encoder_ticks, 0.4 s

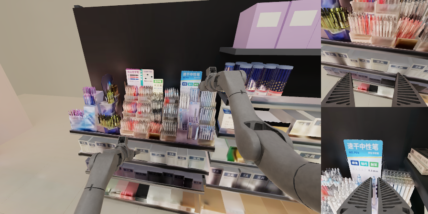R joints -18 -5 1 -73 1 -57 4, 777 -271 402, 93 0 -38, 0 -100 0, 14. L joints 67 0 0 -103 1 55 0, 533 221 44, 77 -1 -64, -1 -100 0, 119. Base. Camera -108 23 678, 90 -1 -44, -1 -100 -1
1845,1993,2058,1223,2063,1400,2092,14,2808,2043,2053,880,2055,2679,2043,119,0,0,2048

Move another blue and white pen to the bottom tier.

1796,2013,2059,1109,2063,1336,2071,13,2808,2043,2053,880,2055,2679,2043,119,0,0,2048
